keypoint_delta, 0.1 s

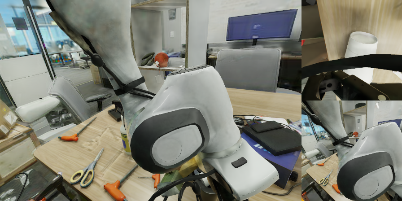R 164 380 176, 31 94 -16, 53 -2 85, 85. Camera 486, -3 42 91, 100 8 0

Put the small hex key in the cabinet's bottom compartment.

R455496514525503542475502478
